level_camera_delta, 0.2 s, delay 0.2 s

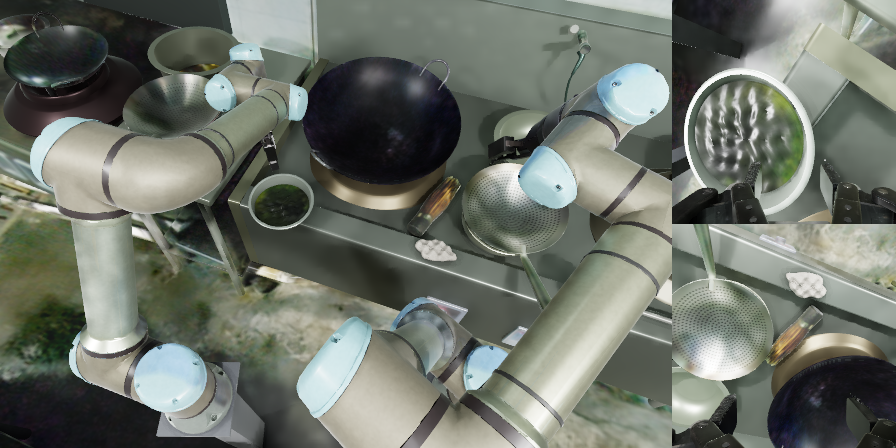R 373 578 555, -2 88 47, -100 -2 0, 88. L -167 853 798, 13 96 -24, -24 26 93, 52. Camera 988, 2 83 56, 100 -2 0

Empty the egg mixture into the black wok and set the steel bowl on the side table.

L501518510496512500498
